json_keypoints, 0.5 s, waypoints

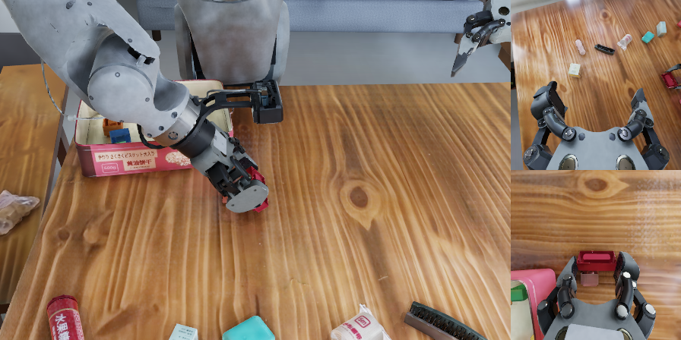R 427 31 36, -3 66 -75, 100 3 -1, 69. L 457 343 215, 78 -22 -59, -29 -96 -2, 121. Camera 992 -11 524, -78 6 -63, 6 100 1
{"right": {"points": [430.6, -47.7, 126.0, 383.0, 30.2, 36.3, 471.6, 32.6, 35.2]}, "left": {"points": [364.3, 369.2, 286.0, 437.2, 275.6, 213.4, 477.6, 410.2, 216.5]}}

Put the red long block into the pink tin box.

{"right": {"points": [433.9, -44.5, 187.5, 396.7, 34.3, 98.0, 466.1, 36.3, 97.8]}}
